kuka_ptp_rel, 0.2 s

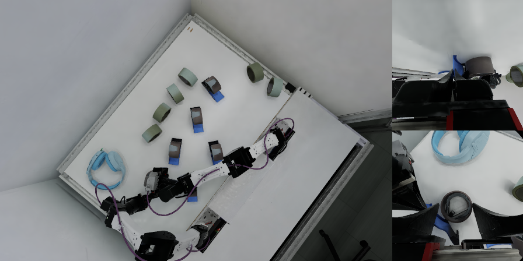R joints 63 148 119 -3 29 18, 351 260 53, 75 45 -48, 51 -86 -1, 92. L joints 17 122 85 -69 13 -39, 307 339 42, -18 -29 -94, 85 -53 0, 4. Camera 292 -6 1184, 4 -6 -100, -78 -62 1

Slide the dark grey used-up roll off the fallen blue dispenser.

R: PTP_REL {A1 -0.05, A2 0.54, A3 0.83, A4 -0.37, A5 0.17, A6 0.05}
L: GRIP(0.0)
